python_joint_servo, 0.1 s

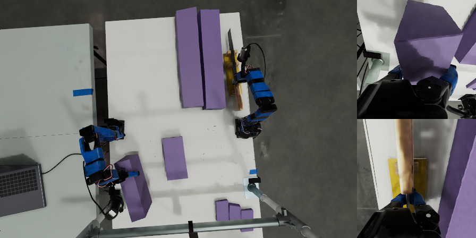R joints 86 18 1 68 91, 238 -281 35, 6 1 -100, -9 100 0, 2. L joints 66 -15 0 83 86, -197 226 146, -33 -16 -93, 28 -96 6, 60. Camera 5 4 717, 7 0 -100, -1 -100 0
right.servo_j([1.502, 0.318, 0.013, 1.186, 1.596])
right.gripper.move(0.002)
left.servo_j([1.148, -0.258, 0.007, 1.451, 1.493])
left.gripper.move(0.060)

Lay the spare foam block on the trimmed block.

right.servo_j([1.523, 0.306, 0.024, 1.172, 1.623])
right.gripper.move(0.025)
left.servo_j([1.077, -0.299, 0.036, 1.442, 1.360])
left.gripper.move(0.038)
